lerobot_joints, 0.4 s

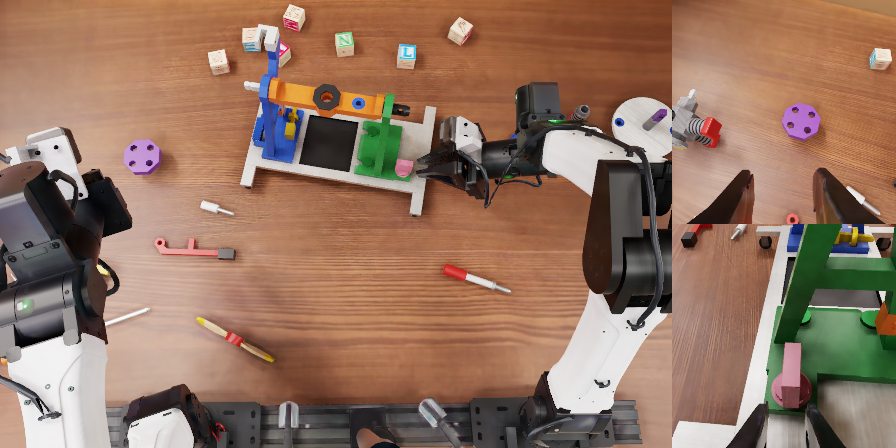R joints -1 121 69 -28 -64 -77, 384 -103 62, 9 90 -43, 99 -12 -3, 19. L joints 17 55 50 -33 0 -1, 297 346 241, 75 24 -61, 30 -95 0, 31. Camera 37 35 886, 30 0 -95, -1 -100 -1
{"right_j1.pos": -1.0, "right_j2.pos": 120.8, "right_j3.pos": 68.8, "right_j4.pos": -27.8, "right_j5.pos": -63.6, "right_j6.pos": -76.9, "right_grip.pos": 20, "left_j1.pos": 16.8, "left_j2.pos": 55.2, "left_j3.pos": 49.9, "left_j4.pos": -33.0, "left_j5.pos": -0.5, "left_j6.pos": -0.9, "left_grip.pos": 33}

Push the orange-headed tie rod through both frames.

{"right_j1.pos": -1.0, "right_j2.pos": 119.3, "right_j3.pos": 68.5, "right_j4.pos": -27.5, "right_j5.pos": -63.6, "right_j6.pos": -76.8, "right_grip.pos": 18, "left_j1.pos": 16.8, "left_j2.pos": 55.2, "left_j3.pos": 49.9, "left_j4.pos": -33.0, "left_j5.pos": -0.5, "left_j6.pos": -0.9, "left_grip.pos": 34}
